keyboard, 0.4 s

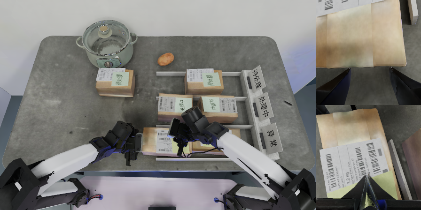R 65 796 242, -50 85 15, 29 0 96, 0. L -73 861 233, 49 83 25, -4 31 -95, 50. Camera 902, 0 90 44, 100 0 0

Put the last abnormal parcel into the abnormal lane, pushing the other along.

R> a1 f1 L> d46 f3
